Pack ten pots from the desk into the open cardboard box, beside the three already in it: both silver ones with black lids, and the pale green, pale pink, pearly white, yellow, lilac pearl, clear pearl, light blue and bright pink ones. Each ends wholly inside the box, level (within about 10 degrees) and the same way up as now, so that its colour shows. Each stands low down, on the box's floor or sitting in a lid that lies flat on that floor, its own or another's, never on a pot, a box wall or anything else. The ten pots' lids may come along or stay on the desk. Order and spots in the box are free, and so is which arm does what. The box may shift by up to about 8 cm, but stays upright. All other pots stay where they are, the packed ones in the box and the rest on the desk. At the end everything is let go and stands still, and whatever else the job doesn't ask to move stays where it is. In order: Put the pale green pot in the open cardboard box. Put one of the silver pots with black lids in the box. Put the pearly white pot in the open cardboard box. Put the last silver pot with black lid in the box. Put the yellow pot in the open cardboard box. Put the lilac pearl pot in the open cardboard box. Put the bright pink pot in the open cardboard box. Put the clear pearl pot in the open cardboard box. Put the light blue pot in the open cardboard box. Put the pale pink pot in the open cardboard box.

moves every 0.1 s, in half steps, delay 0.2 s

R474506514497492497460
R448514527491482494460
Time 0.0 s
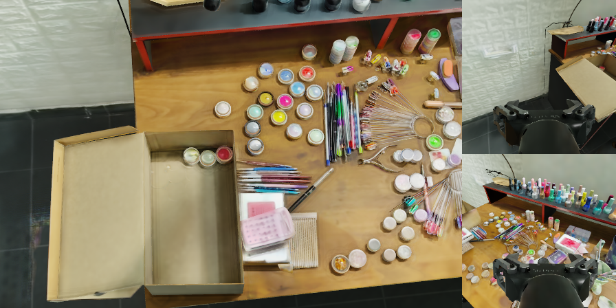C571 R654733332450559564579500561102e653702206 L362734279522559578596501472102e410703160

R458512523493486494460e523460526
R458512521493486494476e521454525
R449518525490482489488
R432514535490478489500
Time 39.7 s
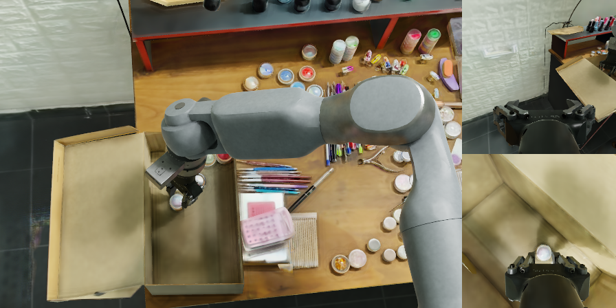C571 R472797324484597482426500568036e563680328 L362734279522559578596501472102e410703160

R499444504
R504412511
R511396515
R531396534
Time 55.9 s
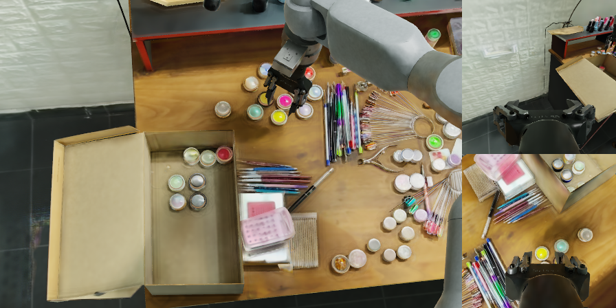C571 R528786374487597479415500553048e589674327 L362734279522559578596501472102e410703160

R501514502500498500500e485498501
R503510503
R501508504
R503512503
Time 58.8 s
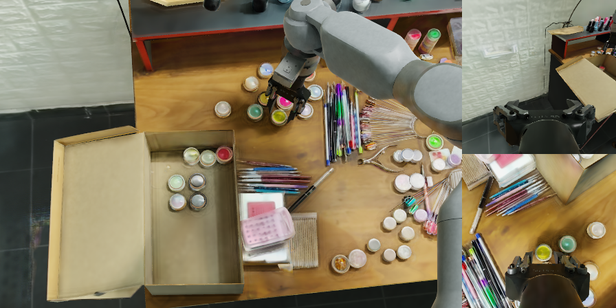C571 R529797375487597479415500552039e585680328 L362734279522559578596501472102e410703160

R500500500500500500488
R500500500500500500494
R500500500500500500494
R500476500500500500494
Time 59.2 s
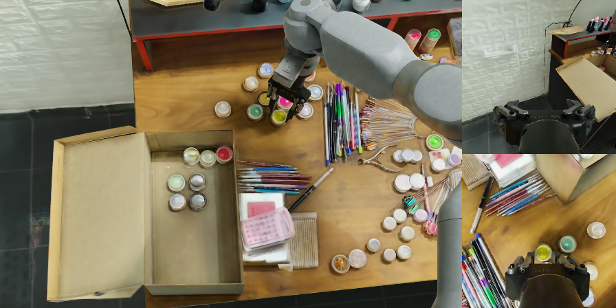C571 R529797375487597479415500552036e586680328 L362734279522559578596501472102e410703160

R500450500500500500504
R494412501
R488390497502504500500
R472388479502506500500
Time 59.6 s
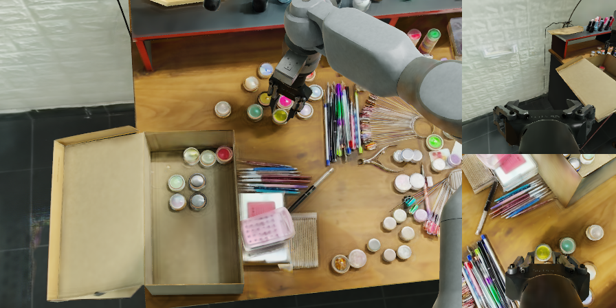C571 R529786373488597478415501552036e588673327 L362734279522559578596501472102e410703160

R461396464502506500500
R471438473
R490476491
hold
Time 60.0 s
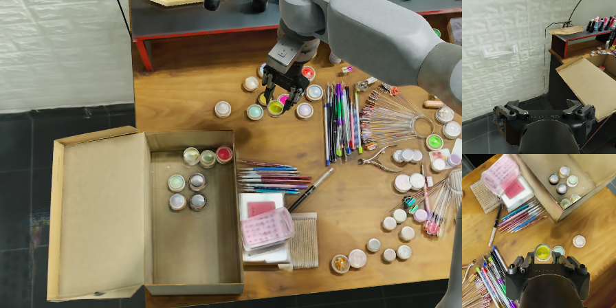C571 R523770369487597480416500554036e591664326 L362734279522559578596501472102e410703160

hold
hold
hold
hold
hold
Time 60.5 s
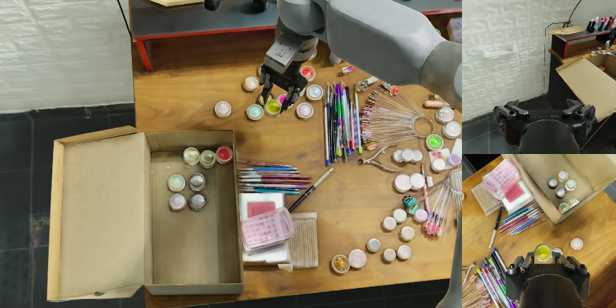C571 R524770369487597479416500555036e591662325 L362734279522559578596501472102e410703160

hold
R480480481500502500500
R462464460500504500500
R448462449500502502500
R447472446500502502500
R447478444500502500500
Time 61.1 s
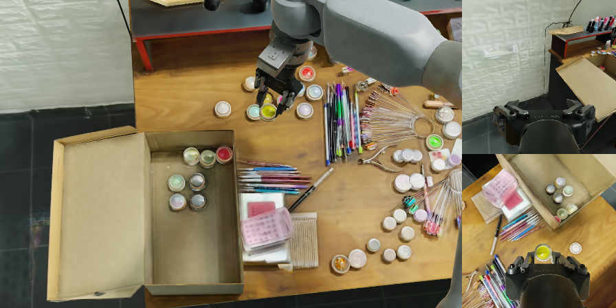C571 R518765363486597480418501558036e591659325 L362734279522559578596501472102e410703160

R447484444500502500500
R445488444
R448492442500502500500
R446496442502504500500
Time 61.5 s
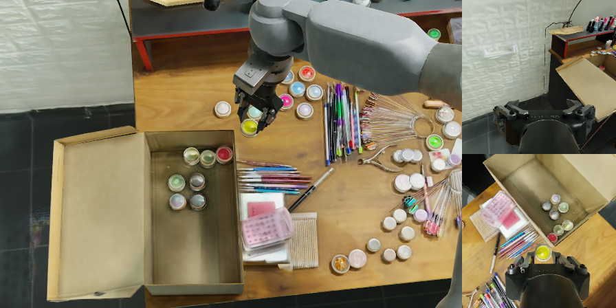C571 R509762352486597480420501560036e589655324 L362734279522559578596501472102e410703160

R445500444
R446502442500502502500
R445506444
R448512442500502500500
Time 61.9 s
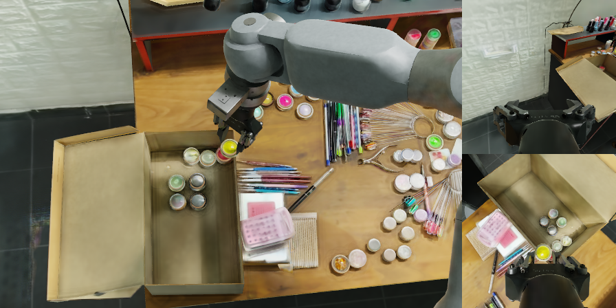C571 R497762340485597481423500563036e584654324 L362734279522559578596501472102e410703160

R448516441e477528511
R450522443500502500500e479538511
R450526443
R450528443498502501500
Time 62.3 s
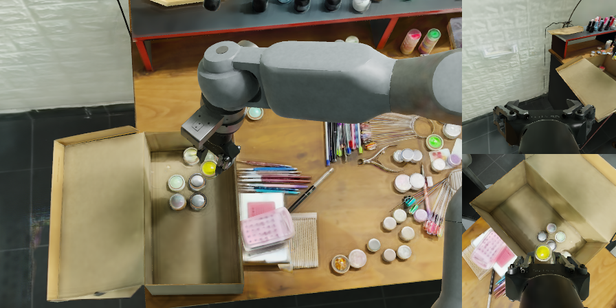C571 R487766329485597482424500565036e579658326 L362734279522559578596501472102e410703160

R453536446
R456544451500502502500
R458546451
R467554457
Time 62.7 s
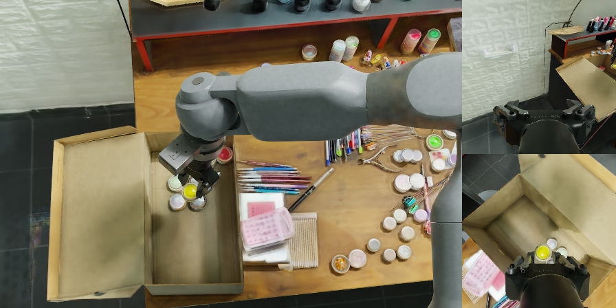C571 R479772321484597482426500567036e573663327 L362734279522559578596501472102e410703160

R473562467
R479562477500502500500e472552504
R487540487e483536502
R492532492
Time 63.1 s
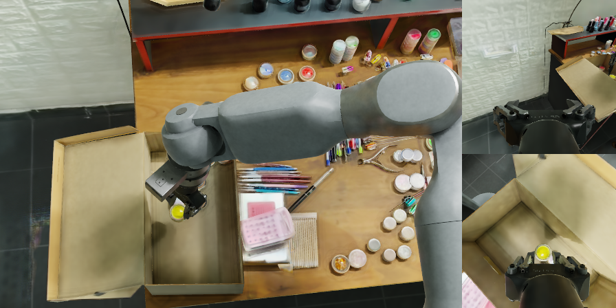C571 R474784314484597482426500567036e567670328 L362734279522559578596501472102e410703160

R494534501
R499538498
R497530497
R494522499
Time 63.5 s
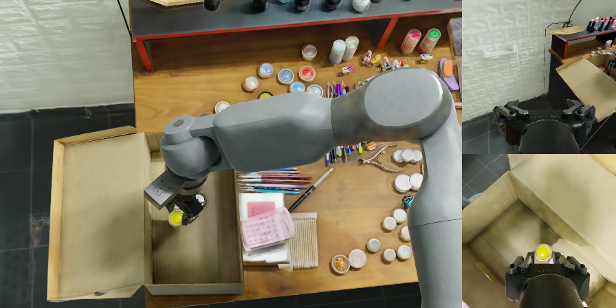C571 R473790314484597482427500568036e565676328 L362734279522559578596501472102e410703160

R495518497
R497516497
R497514497
R496512499
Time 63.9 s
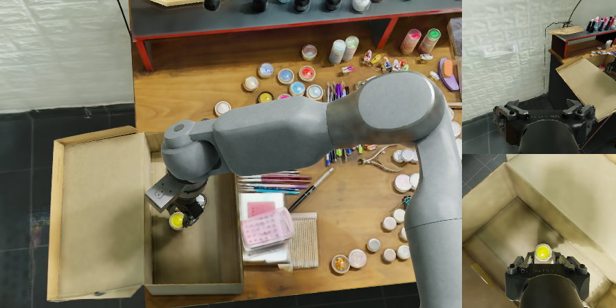C571 R473794313484597482427500568036e564679328 L362734279522559578596501472102e410703160

R494512499
R494514499e488500499
R497510497e488498499
hold
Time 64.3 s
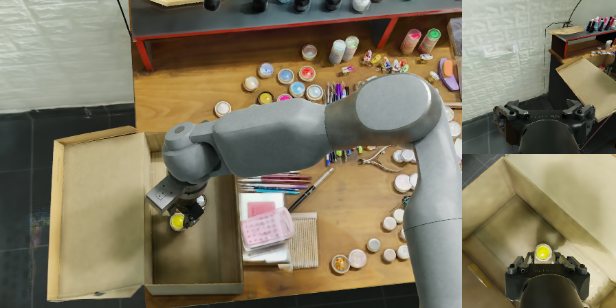C571 R473796313483597482427500568036e564679328 L362734279522559578596501472102e410703160

hold
hold
R498498500500498500514
R498496500500498500514
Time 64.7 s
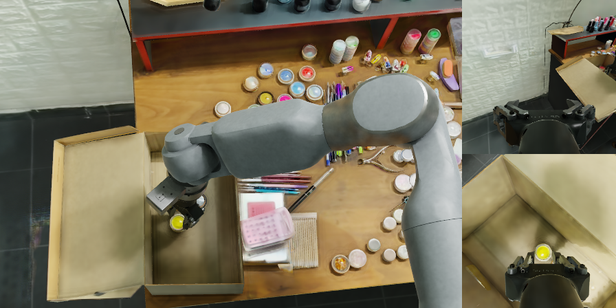C571 R473797313483597482427500568036e563679328 L362734279522559578596501472102e410703160

R498470500500500500510
R498446500
R502416509
R511398515
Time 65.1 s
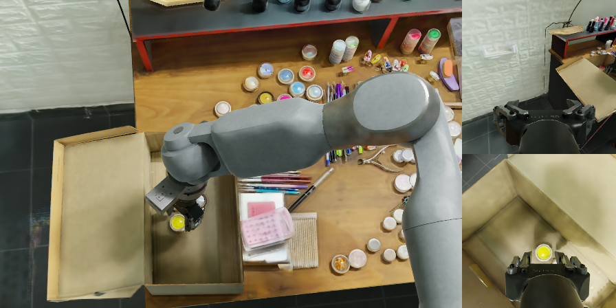C571 R473792313484597481426500567048e565675328 L362734279522559578596501472102e410703160

R529398536502504500500
R546408548502506500500
R552434551500506500500
R547452546500506502500
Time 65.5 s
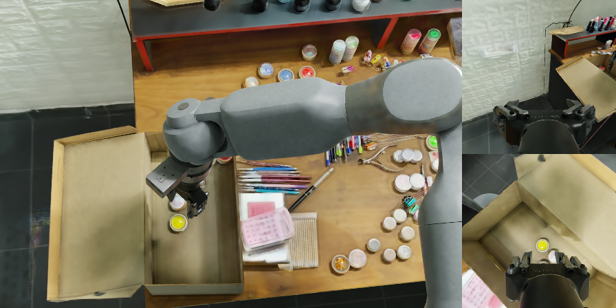C571 R480771320484597482428501569048e573663327 L362734279522559578596501472102e410703160

R545464544500506502500
R530478528
R530484530500504500500
R543484537500504500500
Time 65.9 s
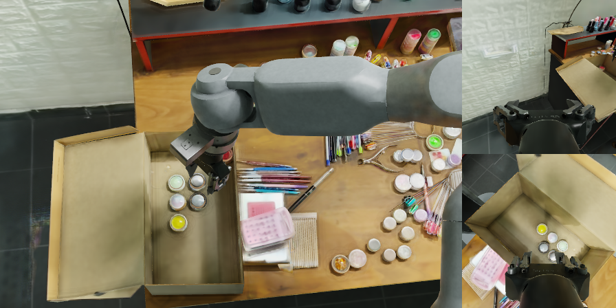C571 R487765327482597483430500572048e582658326 L362734279522559578596501472102e410703160

R554480552502508500500
R533486533
R533492533500504500500
R544494541498504500500
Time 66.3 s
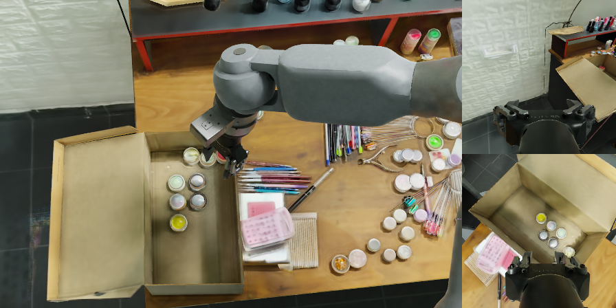C571 R496763334482597483433500574048e590656324 L362734279522559578596501472102e410703160

R557494556500508500500
R534494537502506500500
R535498535500506500500
R544502541500506500500
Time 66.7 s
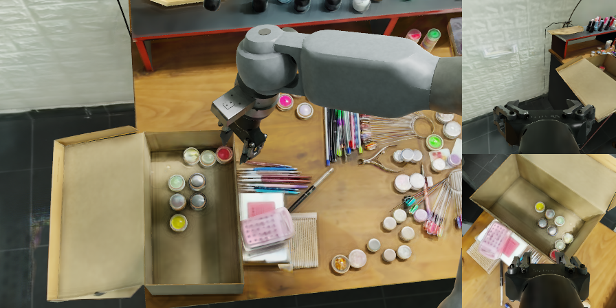C571 R504762342481597484436500577048e595656323 L362734279522559578596501472102e410703160

R557504555500508498500
R535502533
R533504534500506500500
R544510541500506500500
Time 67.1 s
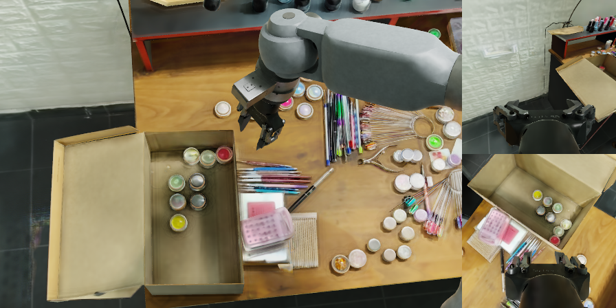C571 R512762350481597484439501579048e600657322 L362734279522559578596501472102e410703160

R557514553500510500500
R536510531500506500500
R536512531500504500500
R543518537500504500500
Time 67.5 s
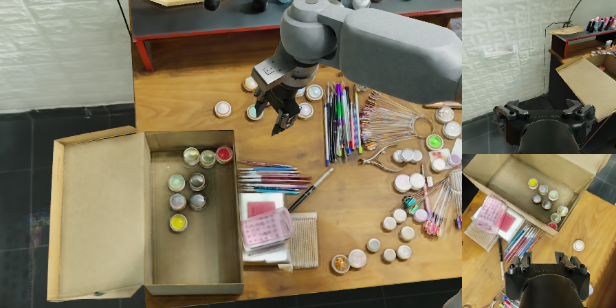C571 R521764358480597486442500582048e604659321 L362734279522559578596501472102e410703160

R556524548500510500500
R534516529500506500500
R534520529500504500500
R539526536500504500500
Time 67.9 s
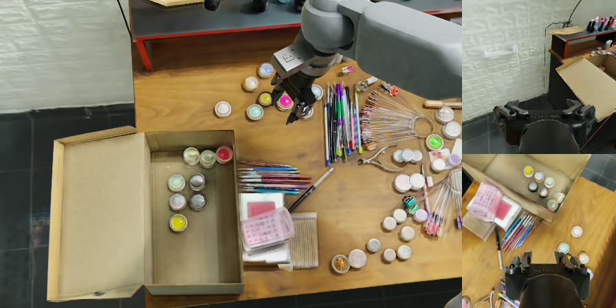C571 R528768365480597487446500584048e606661321 L362734279522559578596501472102e410703160

R553536545498508500500
R534522529
R531530526500506500500
R532540530
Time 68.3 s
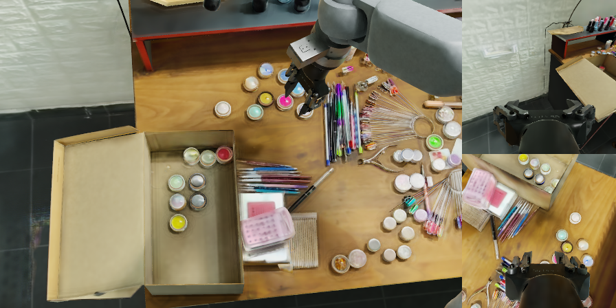C571 R536773372479597487448500586048e607665322 L362734279522559578596501472102e410703160

R538550532499504498500
R527536523499506498500
R514530511
R508532508
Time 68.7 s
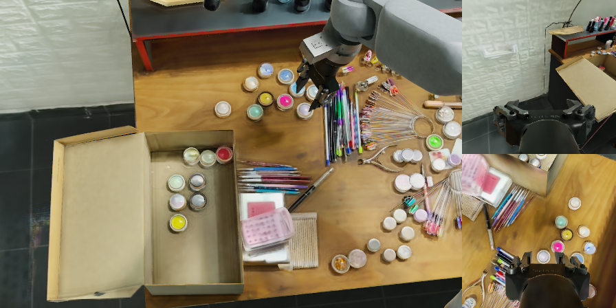C571 R542780377479597487451501587048e606669322 L362734279522559578596501472102e410703160

R507534504
R503526503
R503520503
R501516502
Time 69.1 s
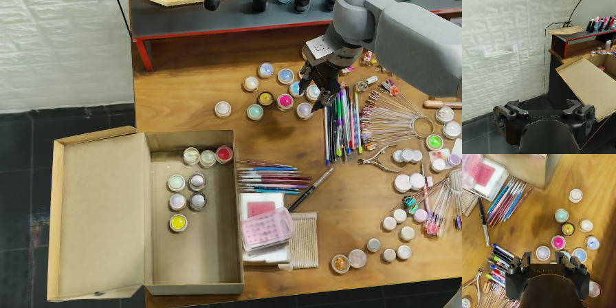C571 R543786378479597487451501587048e605672323 L362734279522559578596501472102e410703160

R503516503500502500500
R501514502
R502514500
R502512500
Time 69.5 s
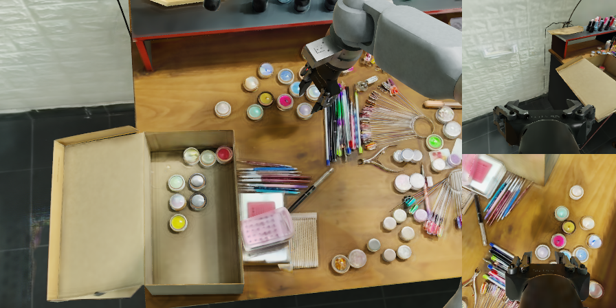C571 R544788379479597488452501588048e605674323 L362734279522559578596501472102e410703160

R502510500
R500506500
hold
hold
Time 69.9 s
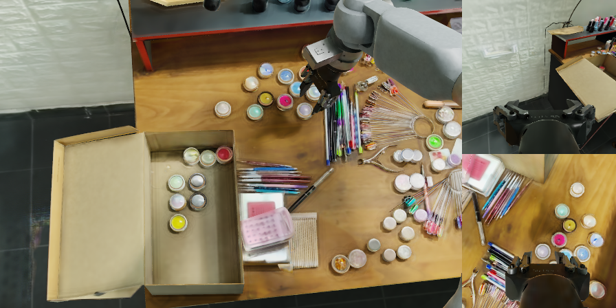C571 R544790379479597488452501588048e605675324 L362734279522559578596501472102e410703160

hold
R500514500
R500522500
R500522498
R500516498
R500514500
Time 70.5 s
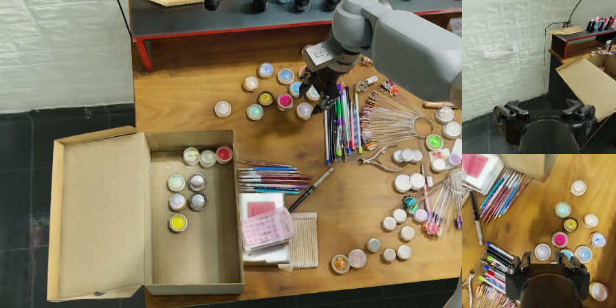C571 R544794379479597488452501588048e604677324 L362734279522559578596501472102e410703160

R500514500
R500512500
R500512500e489492504
R500512500e489492504
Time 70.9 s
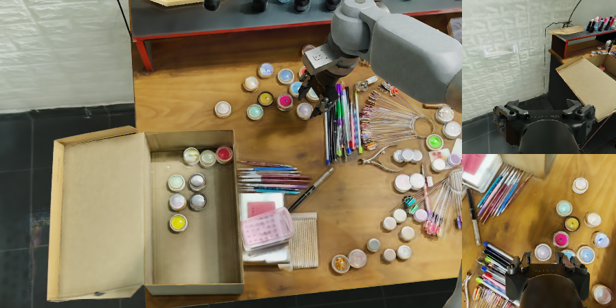C571 R544796379479597488452501588048e603678324 L362734279522559578596501472102e410703160

R504506501
hold
hold
hold
